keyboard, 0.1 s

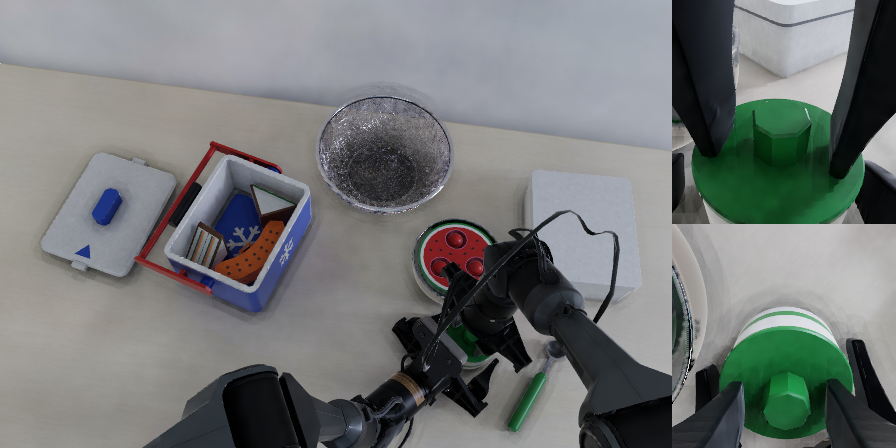R 191 906 298, -5 100 -3, 52 0 -85, 44. L 189 943 297, 70 34 62, 66 0 -75, 91. Camera 963, 0 89 46, 100 0 0

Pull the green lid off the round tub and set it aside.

R> a1 r1 w1 x12 L> x11
